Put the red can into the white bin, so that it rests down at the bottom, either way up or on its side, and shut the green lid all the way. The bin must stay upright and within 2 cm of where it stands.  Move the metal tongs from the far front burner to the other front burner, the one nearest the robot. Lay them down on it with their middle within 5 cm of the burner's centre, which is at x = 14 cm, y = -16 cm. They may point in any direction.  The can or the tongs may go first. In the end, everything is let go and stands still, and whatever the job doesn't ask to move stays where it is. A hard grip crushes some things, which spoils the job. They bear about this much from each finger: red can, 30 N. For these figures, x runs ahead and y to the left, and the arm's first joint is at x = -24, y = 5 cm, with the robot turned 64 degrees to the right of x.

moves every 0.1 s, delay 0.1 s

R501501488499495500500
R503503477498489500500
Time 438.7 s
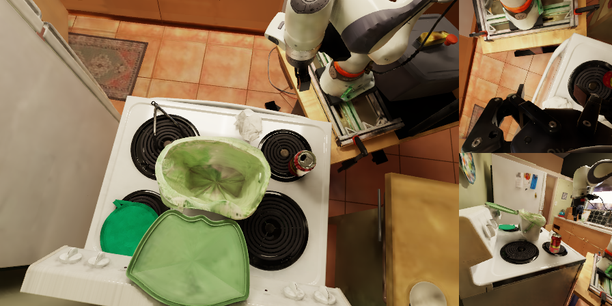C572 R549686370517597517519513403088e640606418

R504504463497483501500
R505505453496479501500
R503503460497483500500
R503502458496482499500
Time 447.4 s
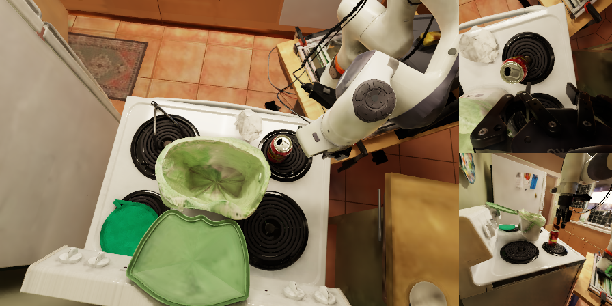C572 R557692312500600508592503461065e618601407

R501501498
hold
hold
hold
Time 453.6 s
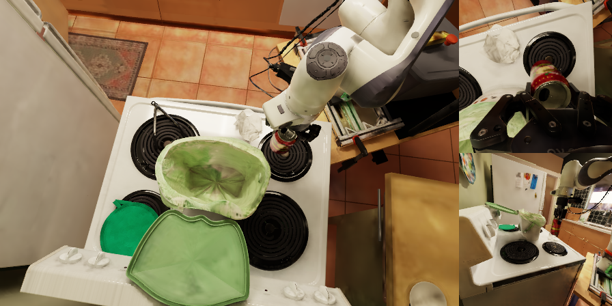C572 R539693323500600500592500461066e619601410

R502499500
hold
hold
hold
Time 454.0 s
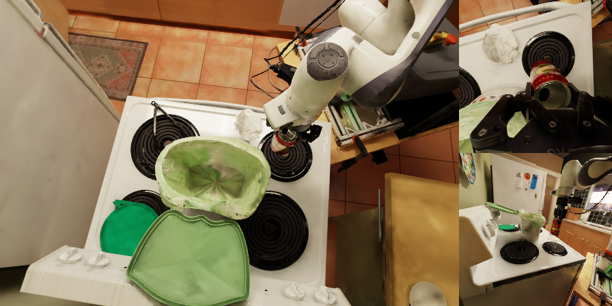C572 R540693323500600500592500462066e619601410

R499487500
R497474499500498500500
R494452498500496500500
R491435497500495500500
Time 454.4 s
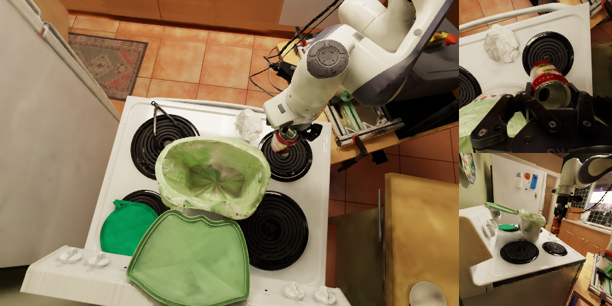C572 R539689322501600500593499462066e619601411

R485426494500494501500
R480423492500493501500
R465434486501493501500
R450446480502493501500
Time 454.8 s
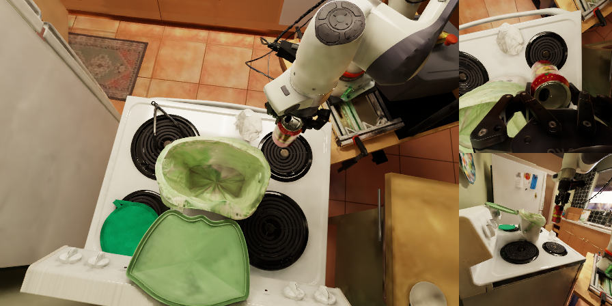C572 R537667321501600498595499468066e618601410

R441468476503494501500
R437487474503495500500
R437498475503496499500
R450502481503497500500
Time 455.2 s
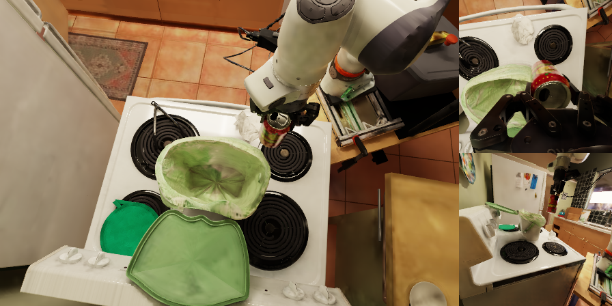C572 R525656315500600497596499474066e608601404

R452501482503497500500
R452499482503497501500
R449497481502497502500
R456498485502498502500
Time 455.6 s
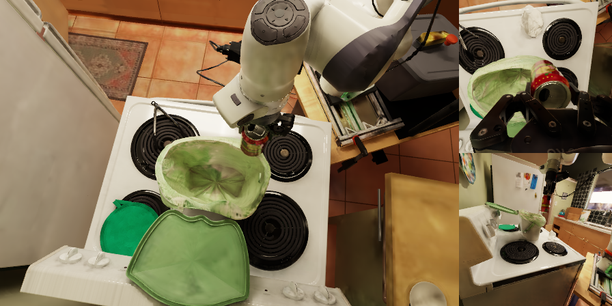C572 R513656310501600498597498477066e596603396

R454502485
R452505484502498501500
R448507481502497501500
R456507485
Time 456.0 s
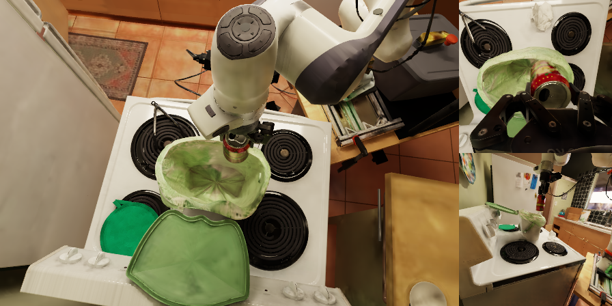C572 R502657305501600499598499479066e586607389

R463519487
R469530490
R472539493
R476530494500499502500
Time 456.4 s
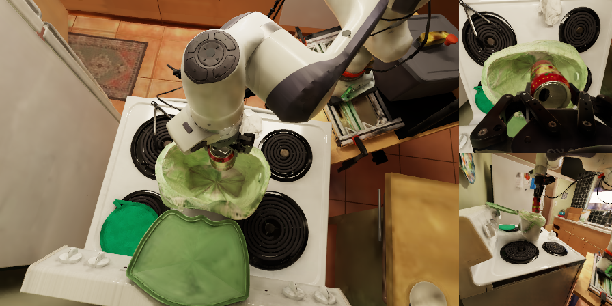C572 R494663301503600500598498480066e578612384

R481534497500499503500
R486539500500499503500
R490546501500500504500
R492539503500500504500
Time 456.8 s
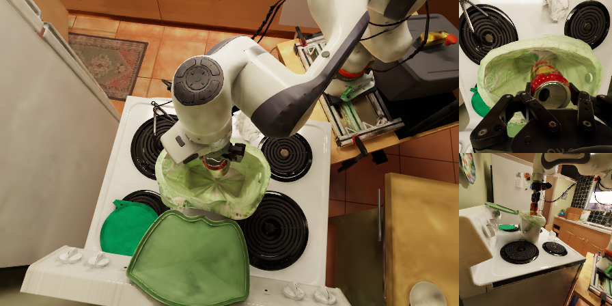C572 R491673299503600500598497481066e575614382

R494541504500500503500
R494543505500500503500
R494547505500500504500
R495539505500500504500
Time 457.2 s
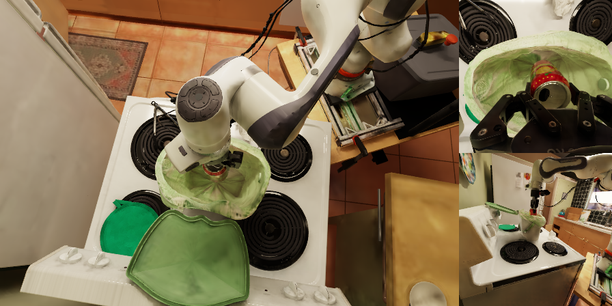C572 R490685299503600500598497481066e575614382

R496541505500500503500
R495541505500500503500
R494542504500500503500
R494536504500500504500
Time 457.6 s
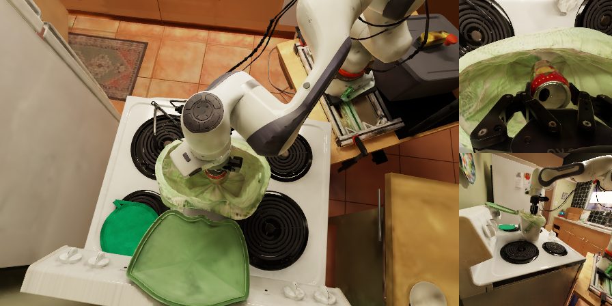C572 R490696299503600500598497481066e575614382

R494532504500500504500
R494527503500500504500
R494523503500500503500
R494519503500500503500
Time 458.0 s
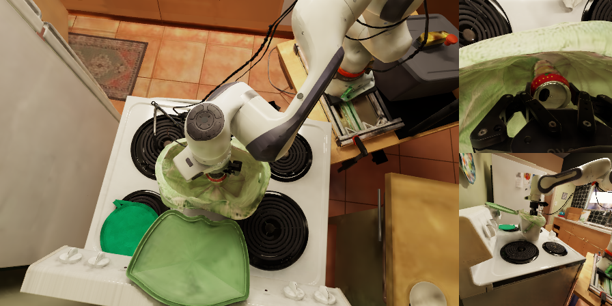C572 R491705299503600500598497481066e574615382

R494517503500500503500
R494515503500500504500
R494515503500500504500
R494514503500500504500
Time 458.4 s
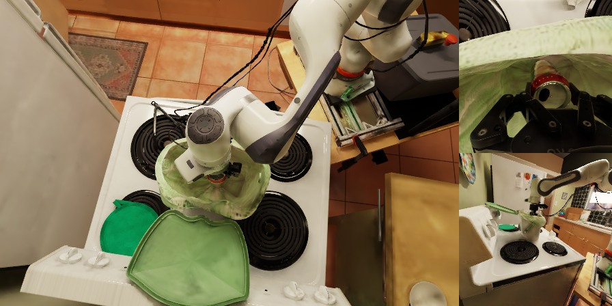C572 R491709300503600500598497481066e573615381

R494514503500500503500
R494513502500500503500
R493511502500500503500
R493508502500500503500
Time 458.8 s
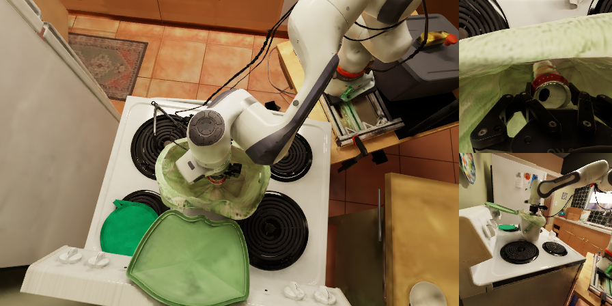C572 R491712300503600500598497481066e573615381

R493506502500500504500
R493505502500500504500
R494505502500500504500
R495505502500500503500
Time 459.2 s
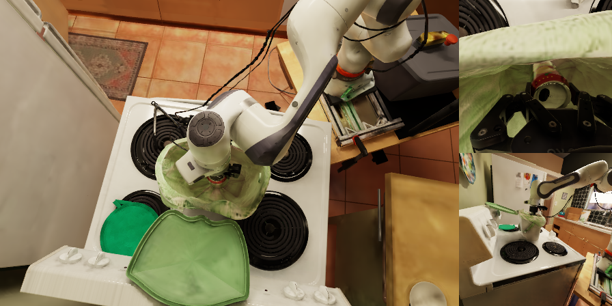C572 R490712300503600500598497482066e572616381

R496504502
R498502502
R500502501
R502502500
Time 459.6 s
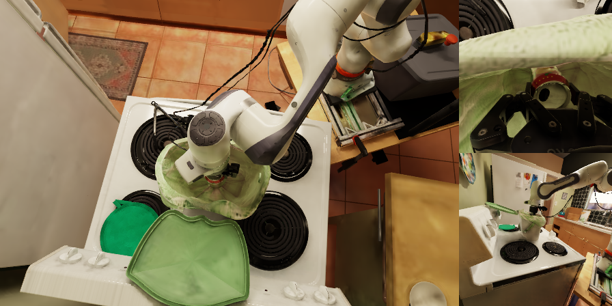C572 R488713300500600500598500482066e572616381

R502502500
R502502500
R502502500
R502502500
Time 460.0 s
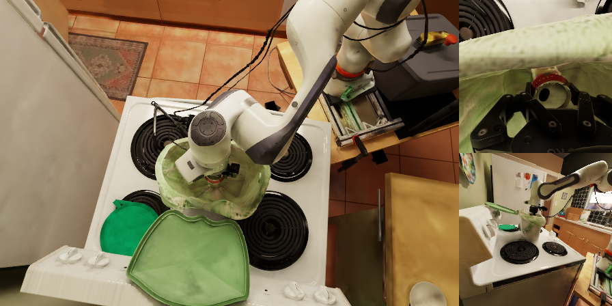C572 R489713300500600500598500481066e572615382

R502502500
R502502500
R502502500
R502502500500500500518
R502502500500500500518
R501501500500500500515
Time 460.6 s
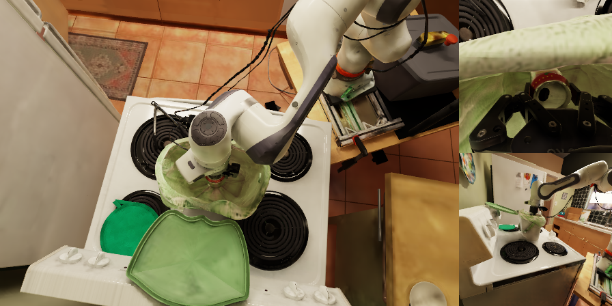C572 R489714300500600500598500481073e572615382

R497495499499500500506
R495492498
R495492498
R496492498
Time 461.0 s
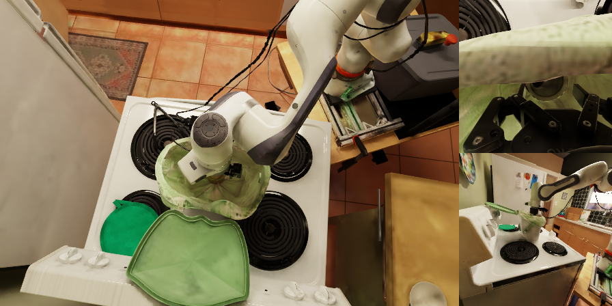C572 R490715301500600501598500481084e572615382

R498494499
R500496500
R501499500
R502500501
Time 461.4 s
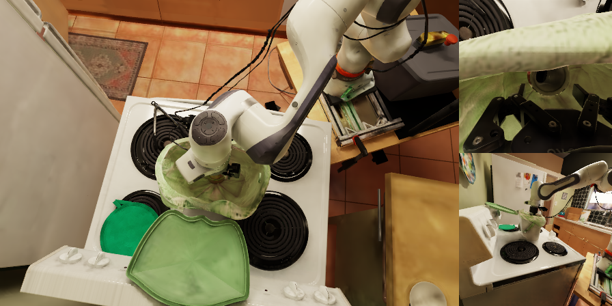C572 R488714300499600500598500481084e572615382

R502488501
R502476501
R502455501
R502439501
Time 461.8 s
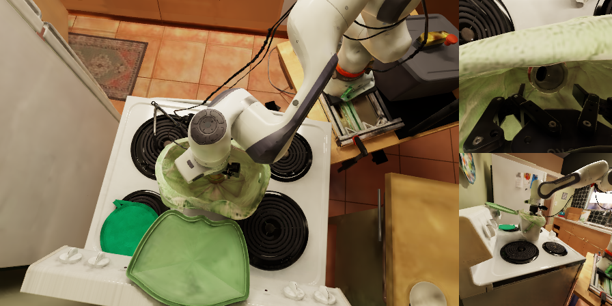C572 R488710300500600500598500481084e573615382

R503428500
R503424500
R499425502
R495428504
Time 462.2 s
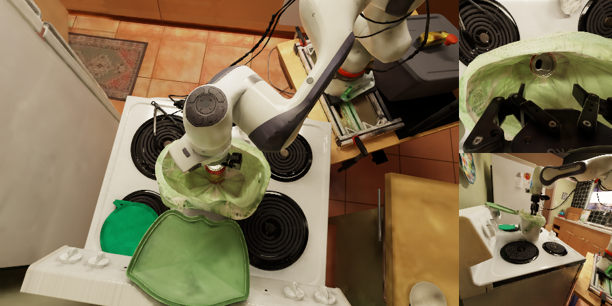C572 R489689301499600500598501480084e576612384

R483449512500497499492
R473468519500495499492
R465484524500494499495
R460496526500494498494
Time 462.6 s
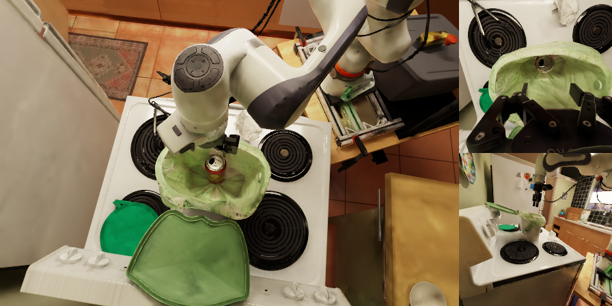C572 R485671306499600500599501483076e576612385

R458503526500494498494
R458506526500494498495
R469506516500495499500
R469505516499495499493
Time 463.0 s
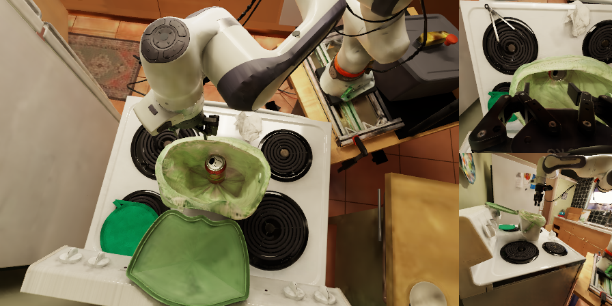C572 R474670316499600501599501488070e571614386

R469503518499495499493
R464503523500494499494
R471503517500495499500
R469504518499495499494
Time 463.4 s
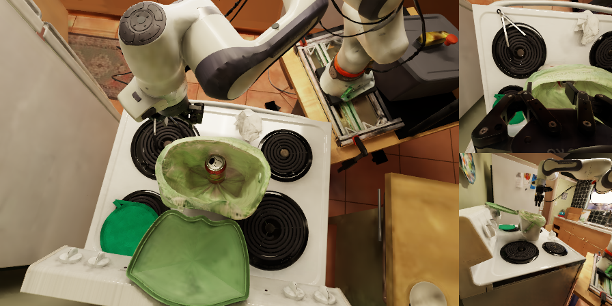C572 R466670323499600501600501492063e567617387

R467505519499495499493
R462504523500494499495
R469504517500496499500
R467508518499495499493
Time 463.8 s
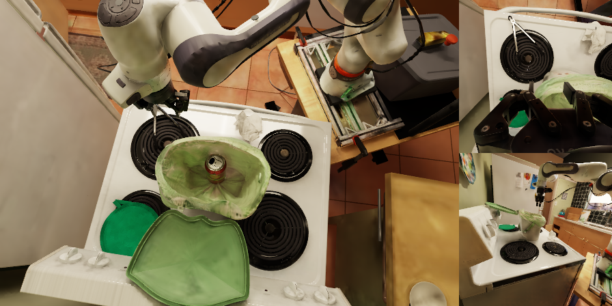C572 R458670330500600501600500497056e561620387

R466511519499495499493
R462514523500494500500
R469512516500496500500
R470519515500496500495
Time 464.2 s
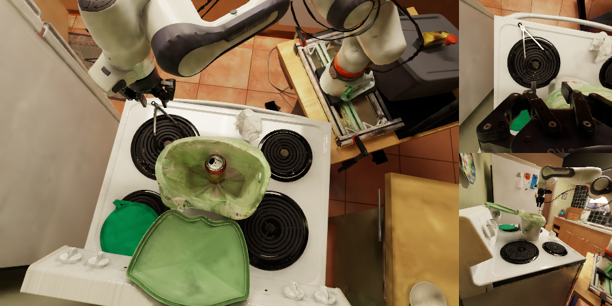C572 R449671337500600500600500501049e555626388

R470525515500495500495
R468531518500494500500
R474525514500496500500
R477531510500496501500
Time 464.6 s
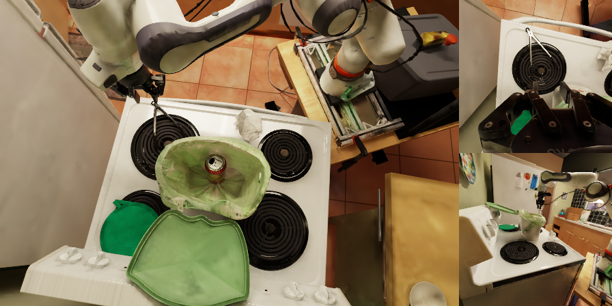C572 R442677343501600500600499505044e550631389

R479537507500497501500
R480544506500496502500
R485536504500497502500
R489540503
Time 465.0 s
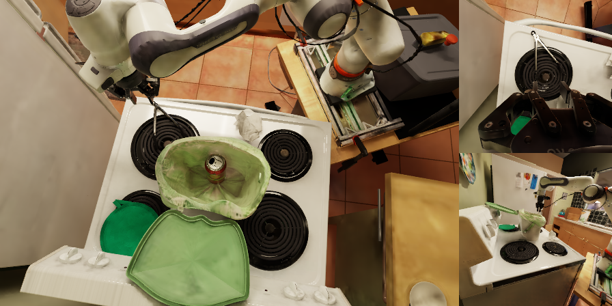C572 R437686346501600500600499507044e547634389

R493543502
R495549501500498501500
R498540501
R500540501
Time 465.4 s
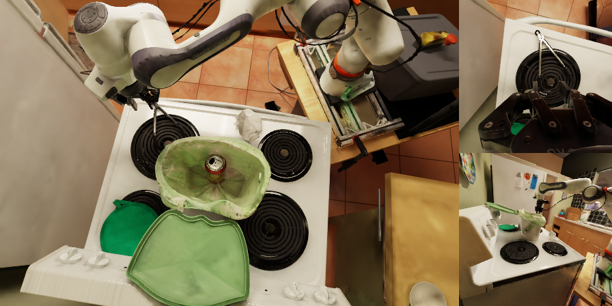C572 R435698347501600500600499508044e546635390

R500538500
R500537500
R500535500500498501500
R500528500
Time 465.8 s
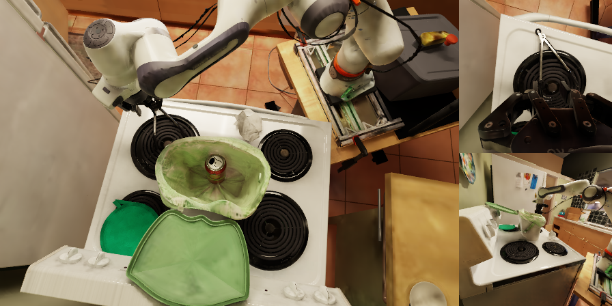C572 R435708347502600500600498509044e546635391

R499524500
R499521500
R498519500
R498518500
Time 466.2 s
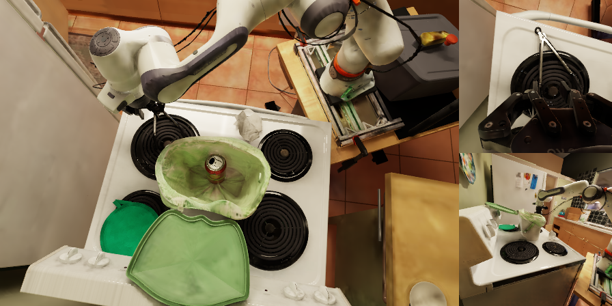C572 R436713347502600500600498509044e546635391

R498518500
R497518499
R497518499
R497516499
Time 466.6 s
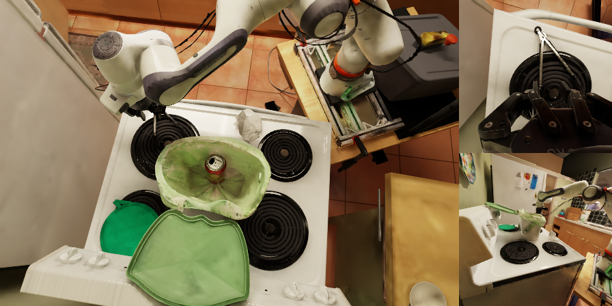C572 R436716347502600500600498509044e546635391

R497513500
R497510500
R497508500
R497507499
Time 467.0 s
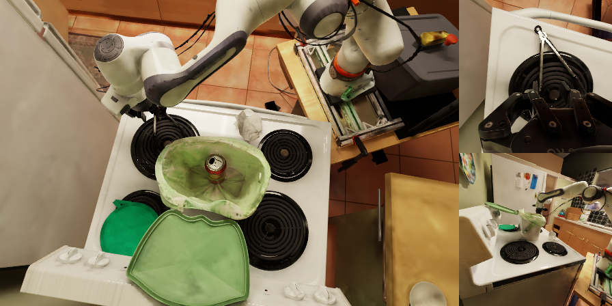C572 R436718347502600500600498509044e546635391

R497507499
R498507500
R499505500
R499503501
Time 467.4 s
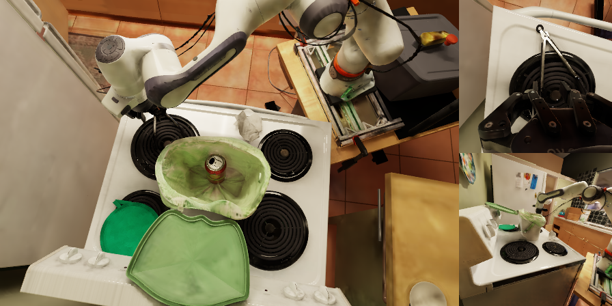C572 R435719347501600499599499510044e546635391

hold
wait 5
R498510502
R496520505501502501500
R497520505
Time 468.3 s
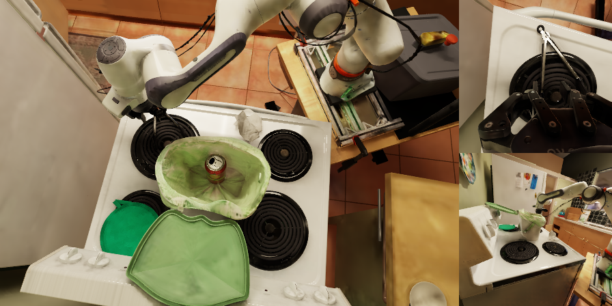C572 R435721347500600499599500510044e546635391

R497524504
R498523503
R499521502500502500500
R499519502
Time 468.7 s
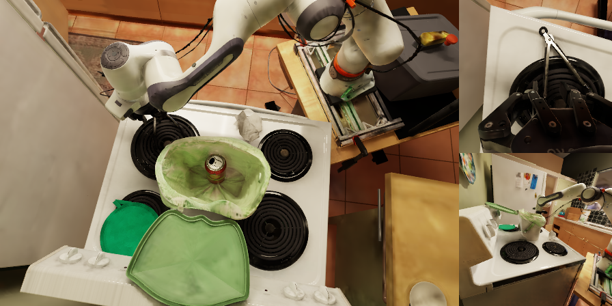C572 R434727349500600500600500510044e545637391

R499513501
R500511501
R500509500
R500510500
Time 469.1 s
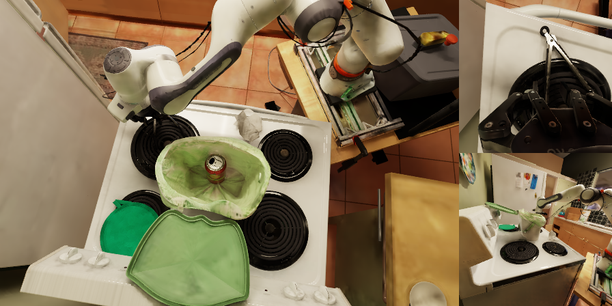C572 R434731349500600500600500509044e544638391

R500511500
R500512500
R500509500
R500506500
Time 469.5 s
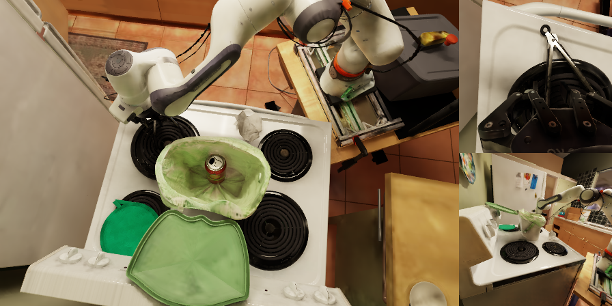C572 R434734349500600500600500509044e543639391

R500503501
hold
hold
R500501500500502500460
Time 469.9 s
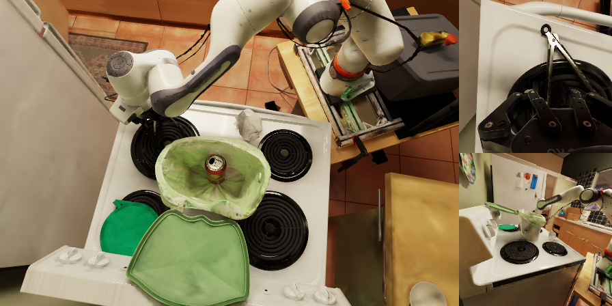C572 R433735349500600500600500509044e543639391

R501501500500502500460
R501501500500501500460
R501500499500501499468
R501500499500500499477
